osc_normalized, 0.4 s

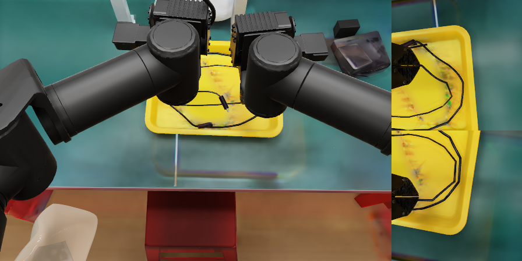R 506 -101 98, 0 0 -100, -99 -12 0, 2. L 530 38 114, 0 0 -100, 99 -12 0, 2. Camera 147 2 855, 35 2 -94, 1 -100 -1

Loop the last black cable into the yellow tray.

[0.001, -0.002, -0.031, 0.006, 0.006, -0.001, 1.00, -0.001, -0.002, -0.022, -0.003, -0.002, -0.002, 1.00]
